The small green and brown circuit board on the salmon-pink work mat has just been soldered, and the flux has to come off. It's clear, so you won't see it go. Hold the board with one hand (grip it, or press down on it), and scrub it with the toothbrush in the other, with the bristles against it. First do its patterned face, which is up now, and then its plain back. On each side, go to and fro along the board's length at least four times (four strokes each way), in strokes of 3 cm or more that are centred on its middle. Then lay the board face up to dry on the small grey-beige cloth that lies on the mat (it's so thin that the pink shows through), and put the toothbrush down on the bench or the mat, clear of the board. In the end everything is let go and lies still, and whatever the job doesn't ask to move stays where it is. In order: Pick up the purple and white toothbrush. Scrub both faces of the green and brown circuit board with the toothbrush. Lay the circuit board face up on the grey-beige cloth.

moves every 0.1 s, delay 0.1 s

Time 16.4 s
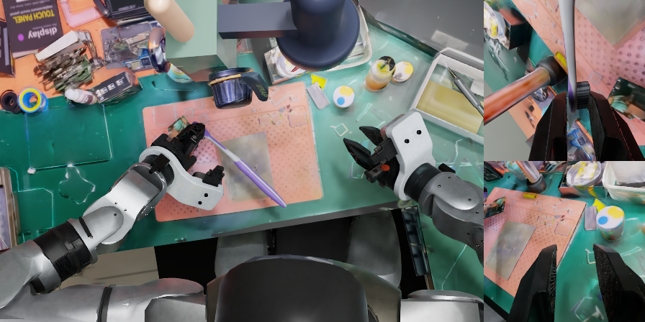C583 R516696269435554554575536555026e568680210 L464705271533577555447563443014e420643220

R485503501499497502500 L517499505506504498490
R485502502500497502500 L517500504506504498490
R485502501500497502500 L518499504506504498490
R485501502500497502500 L518499504506504498490
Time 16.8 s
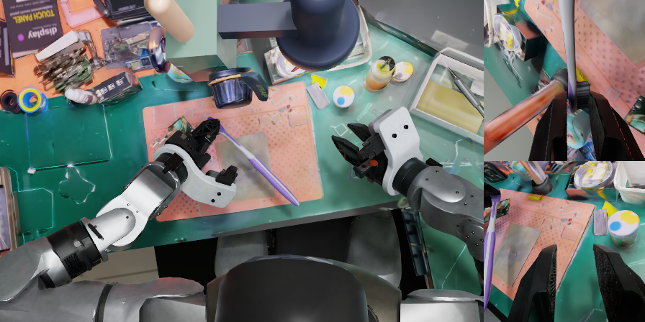C583 R512698269433553552573538556026e566682213 L469705273537573558448568448014e420650221

R485501503500497502500 L518498505506504498490
R485501503499497502500 L518499506506504498490
R485501502499497502500 L516499506506503498490
R485501502499497502500 L515500506506503498490
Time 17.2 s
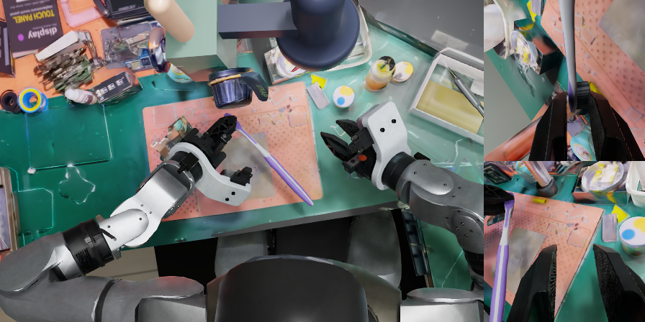C583 R509699271431552550572540557026e564684215 L475705274541569560448572453014e420656222

R485500501500497503500 L515500506505503498490
R486500502500497502500e498501508 L515499506505503499490
R488499501501497502500e499500507 L511499504504502499490
R488497502501497502500 L509499504504502499490e505514499
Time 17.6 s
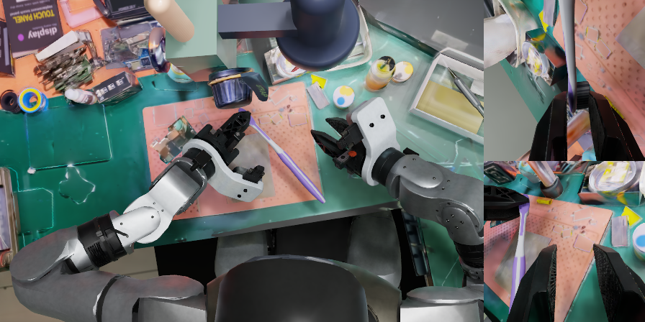C583 R505700272430552548570542557026e562685218 L480706276545565561449575458014e422663223

R488497501501497503500 L510499504505502499490e505514498
R488497502501497502500 L512497505505503498490
R489497502501498502500 L510496506505502499490
R489496502501498502500 L510498504504502499490
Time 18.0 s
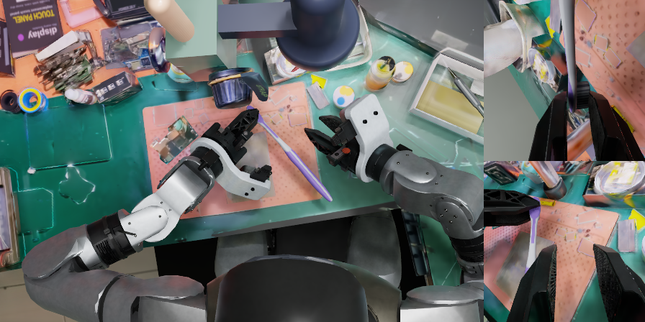C583 R503701272428551547569544558026e561685219 L483706277547563562450577460014e423666223

R490497501 L510498503504502499490
R491496501501497502500 L508498503504502499490
R491496501501497502500 L507497503504502499490
R491496501501497502500 L508497503504502499490
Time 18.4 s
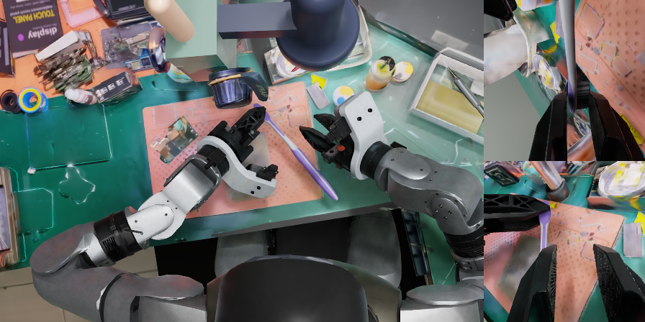C583 R501701273427551546568545558026e560686221 L485707278548561563450578463014e425669224

R491496501 L508496503503502498490
R491495501501498502500 L508497503503502498490
R492495501502498502500 L507497502503502499490
R492495500502498501500 L508497501503502498490
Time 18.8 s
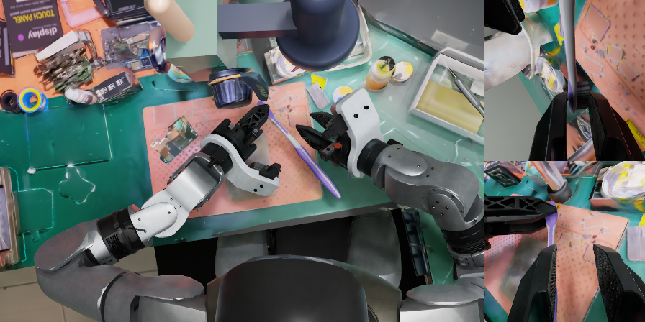C583 R500701274427551546568546558026e559686221 L487707278549560564450579465014e425670225

R492495500502498501500 L508496502503502499490
R491495500501498501500 L508496502503501499490
R491496500501497502500 L508496502504502499490
R491496500501497502500 L507497502504501499490
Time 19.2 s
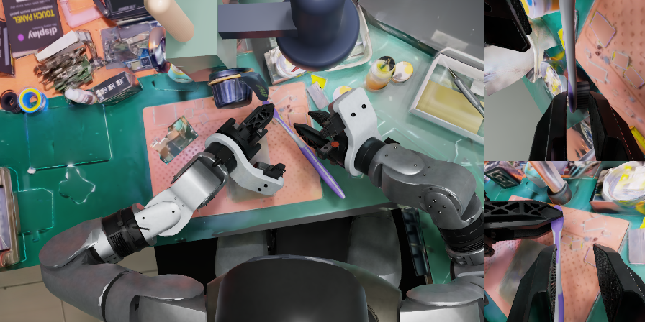C583 R499701274427551546568546557026e558687222 L489707279550558564450580466014e426671225

R491495500501497502500 L506496503503501498490
R492494501502498502500 L508495503503502498490
R492495500502498502500 L506496503503501499490
R493495499502498501500 L506497501502501499490e503506498
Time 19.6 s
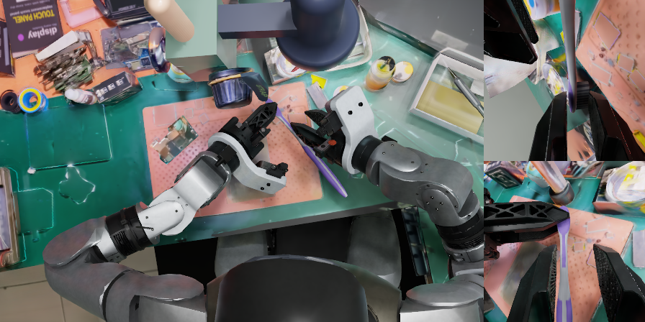C583 R498702274426550545567546558026e558687223 L490707279551557564451581468014e427672226

R494495499501498501500 L504496500
R495495499 L502496501
R494494498501497502500 L502495502503501499490
R496495499 L503495501503501499490
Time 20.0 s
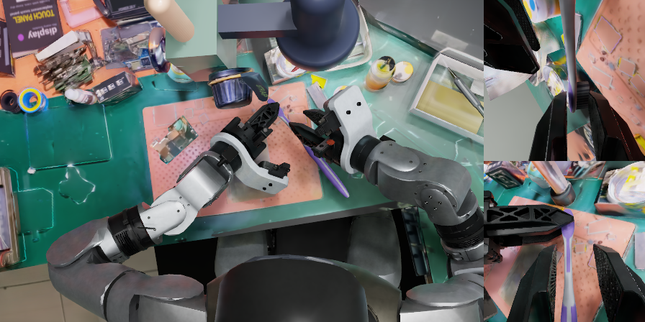C583 R497701275426550545567546558026e558687223 L490707279551557564451581468014e428673225

R496497499 L502496501
R498498499 L501498500
L502498500
L501498500
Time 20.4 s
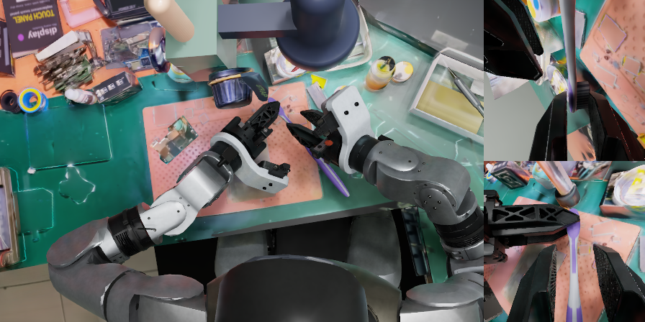C583 R496700274425549544565547560026e557687223 L491706280552555565451582470014e428673225

hold
hold
hold
hold
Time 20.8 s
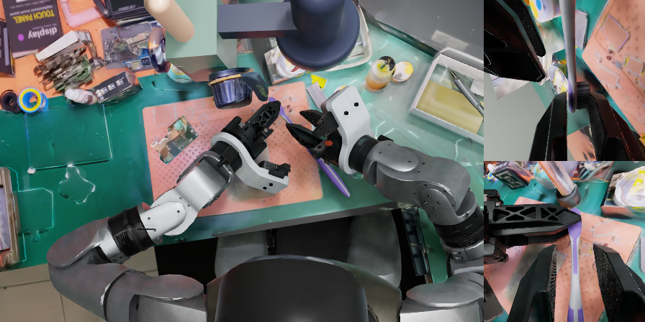C583 R496700274425549544565547560026e557687223 L491706280552555565451582470014e428673225

R499502500500500500494
R498505500500501499494
R498507500
R498508500
R499508500
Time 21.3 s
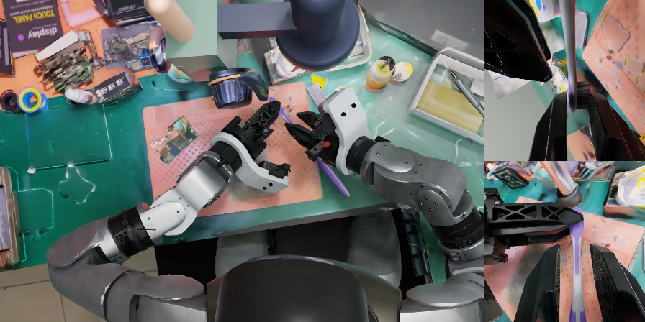C583 R496701274425549544565546560021e557687223 L491706280552555566451582470014e428673225

R498507500
R498507500
R498506500
R498506500500501499500
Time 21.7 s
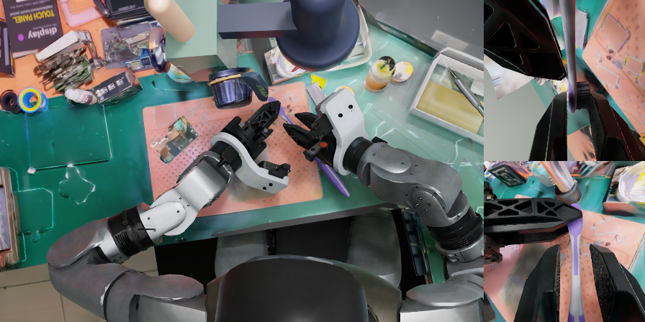C583 R495703274425549544566546560021e557688222 L491706280552555566451582470014e428673225

R499506500
R499506500
R499506499
R498506499
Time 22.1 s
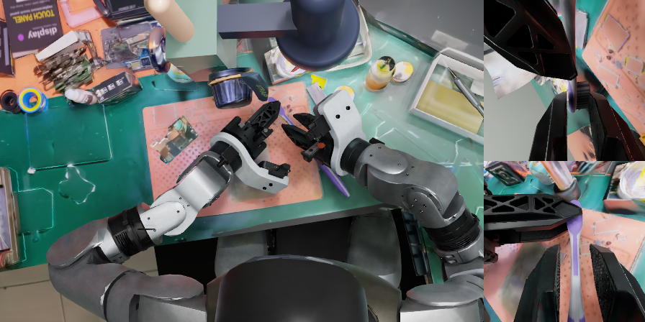C583 R494704274426549545566546560021e556688222 L491706280552555566451582470014e428673225

R497506499
R498506500500501499500
R499505500
R500503500
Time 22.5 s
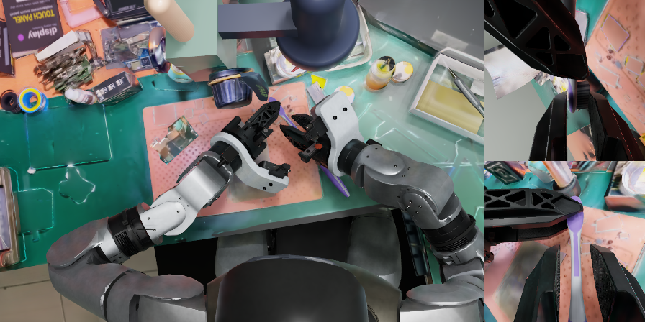C583 R493706274426549545566545559021e556688221 L491706280552555566451582470014e428673225

R500502500
R500502500
R500502500
R501502499
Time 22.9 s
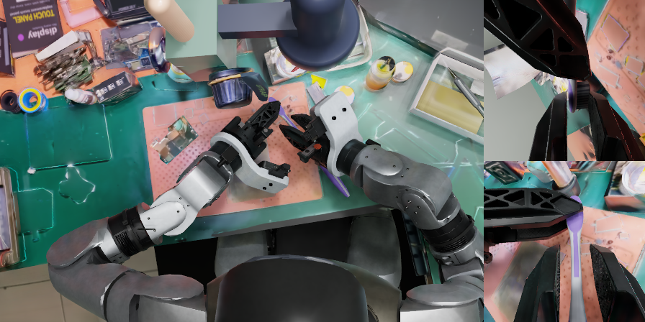C583 R493706274426550546567545559021e555688221 L491706280552555566451582470014e428673225

hold
hold
hold
hold
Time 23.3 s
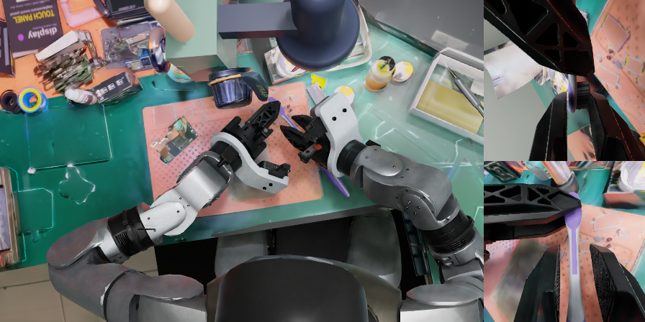C583 R494707274426550546567545559021e555688221 L491706280552555566451582470014e428673225

R500498501500500500493
R500497501500500500493
R500498500500500500491
R500498500500500501494
R500498501
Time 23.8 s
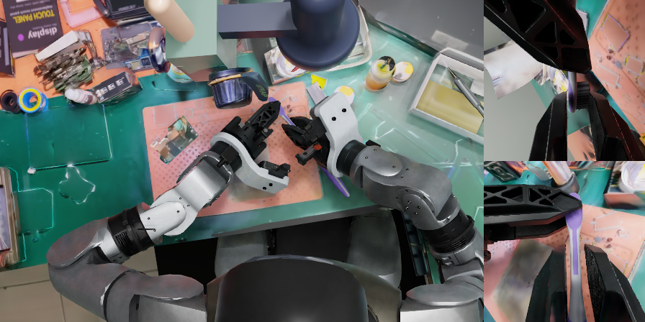C583 R494706273427550545567545559011e555688221 L491706280552555566451582470014e428673225

hold
hold
hold
R500499500500500500491
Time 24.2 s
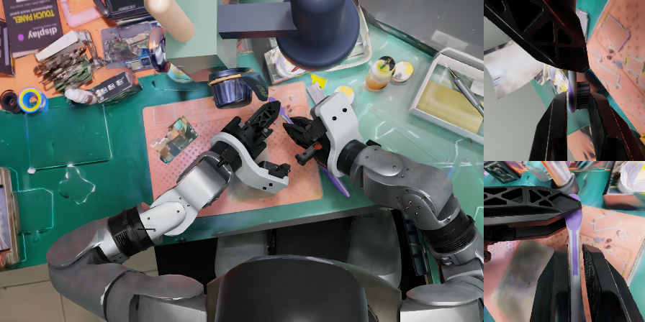C583 R494706274427550546567545559009e555688221 L491706280552555566451582470014e428673225

R500499500500500500491
R499499500500500500493
R499499500500500500493
R500500500500500500493
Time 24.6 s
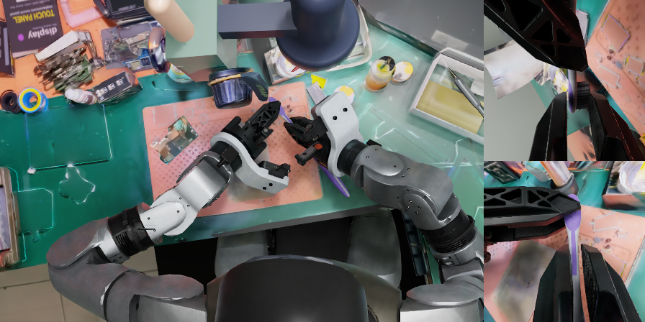C583 R494706274427550546567545558007e555688221 L491706280552555565451582470014e428673225

hold
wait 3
L500501500499500500515
L500501500499500500515
L500501500500500500513
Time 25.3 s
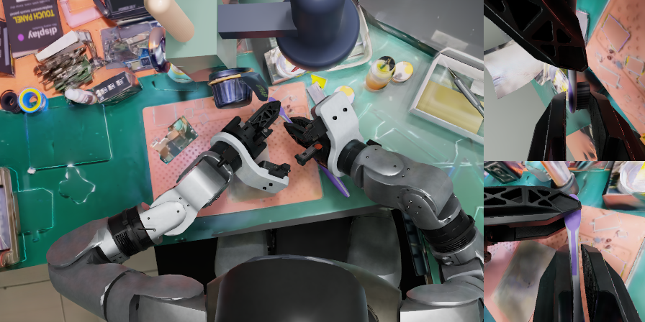C583 R494706274426550545567545559007e555688221 L491706280552555565451582470021e428673225

hold
hold
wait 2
L497497496
L494493492
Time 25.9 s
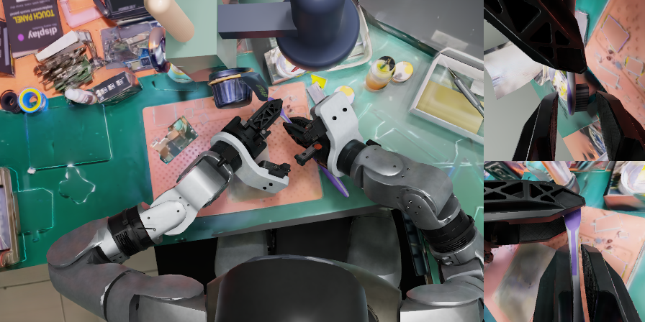C583 R494706274426550546567545559007e555688221 L491706280552555565451582470028e427673225

L492489489
L493486490
L496489492
R503500498502498497493 L494489494497497496500
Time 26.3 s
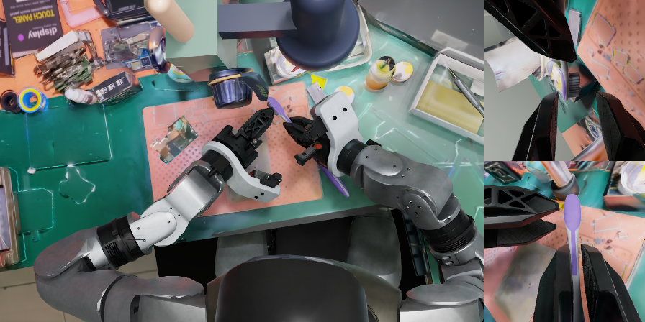C583 R494706274426550546567545559007e556688221 L488704276551556565450581470028e425669222

R506500497503496494493 L492489494494495492500
R509500496504495492493 L490488493491493490500
R508500495504494492493 L489489494491492490534
R508500495504494492493 L488491495491492489534
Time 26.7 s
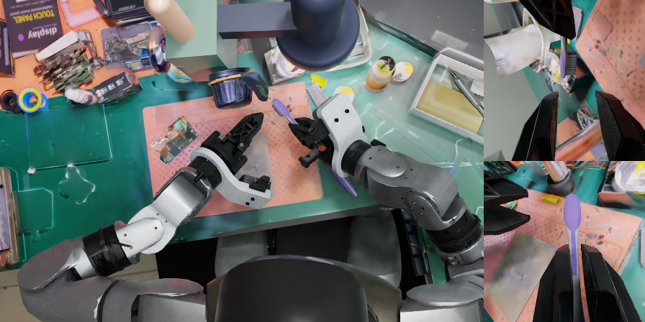C583 R496706273428553545568539562007e558687222 L484701274552557564458582461034e422665219

R508500495504494492493 L486493496491492490522e494484486
R509500495504494492493 L486494496491492490505e495484487
R509500495504494492493 L488493497492492489500
R509500496504495491493 L486494498493493490500
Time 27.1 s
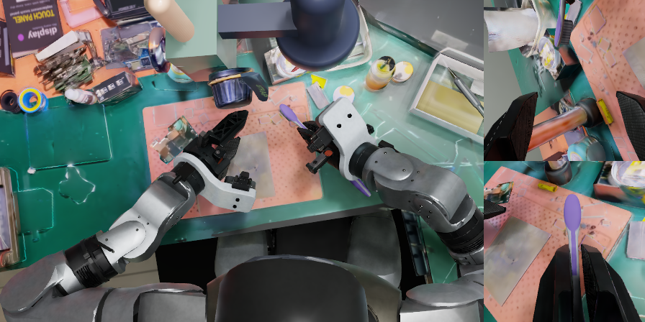C583 R499706272431558543567530568007e561685223 L478700272551559563473581447061e420658215

R509500496504495491493 L486495498492493490500
R509500496504495491493 L484497499492492490500
R510500495504494492493 L485496500492491489500
R510500496504494492493 L484497500492491490500
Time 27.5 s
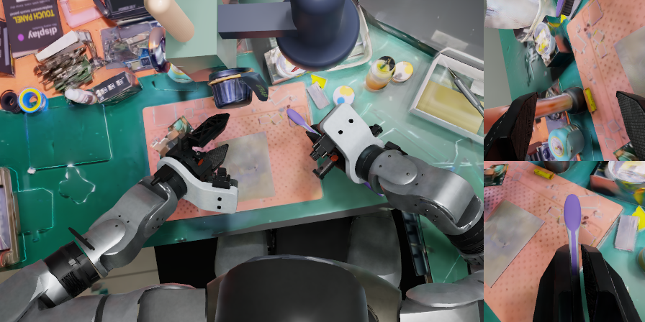C583 R503706270434562542565520573007e564683224 L473700270552559562487577437061e419650213

R510500496504495491493 L484496501492492490500
R509500497504495491493 L484496501493492490500e501494489
R510501497504495491493 L484496502493492490500e501501485
R512501497504495491493 L484495502494492490500
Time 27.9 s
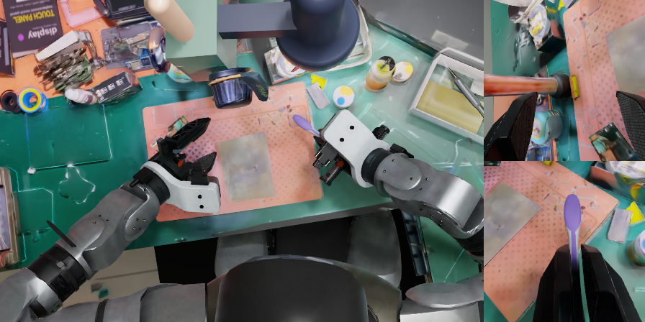C583 R506706269437566541562511578007e566680225 L467700268552560560502570428061e419645210

R511501497504495491493 L483497500492492491500
R507500498503497494493 L483498500492492491500
R504500500502499497493 L483499500491492490500
R503500501 L482500499491492490500
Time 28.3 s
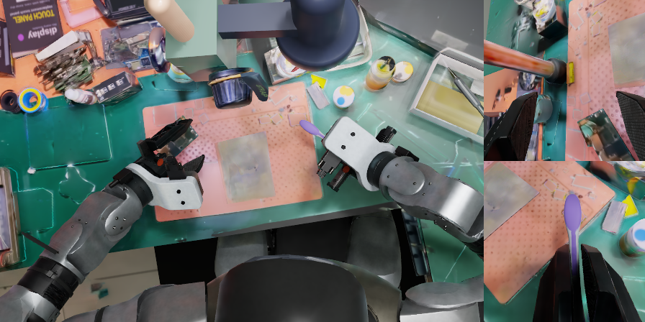C583 R508706268440569540558503581007e569678226 L461700267554560559518560422061e420646205

R503501502 L482501498491491490500
R503501502e505494503 L482501498491491490500
R503501501e505493503 L482501498491491490500
L481501498490491490500
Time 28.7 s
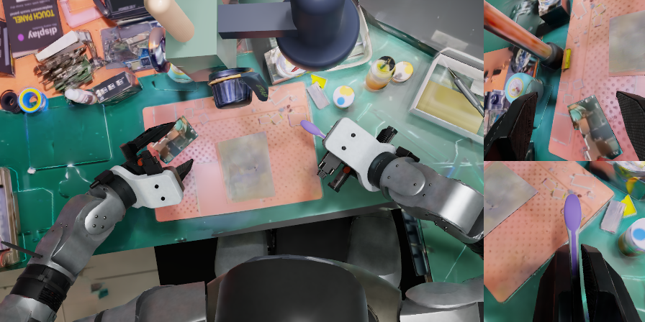C583 R509706268441570541558501581007e569677226 L456700266555560558530551419061e420647203

L481501498490491490500
L481502498491491490500
L487501499494493493500
L488502498494493494500
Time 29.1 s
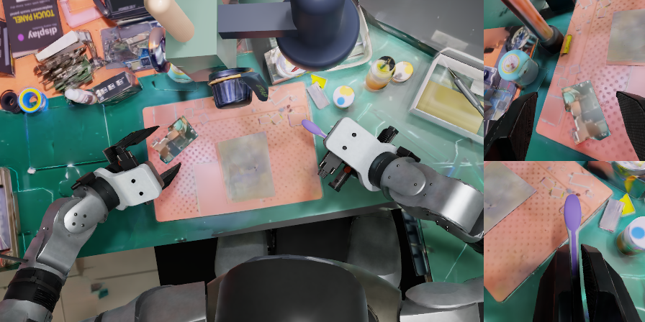C583 R509706268441570541558502581007e570676226 L450701265556561556543537418061e420647202

L488503498493493493500
L485504498493492493500
L486504499493493493500
Re503495504 L489505498494494493500
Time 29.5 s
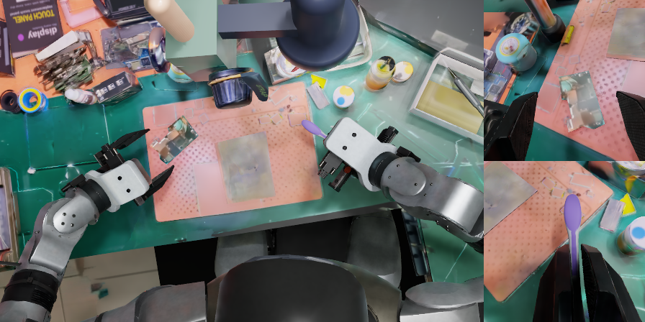C583 R509706268441570541558502581007e570676226 L447702264557561556550529418061e420648202

Re503495504 L491506499494494494500
L492507499494494494500
L492508499494494495500
L492508499495494496500
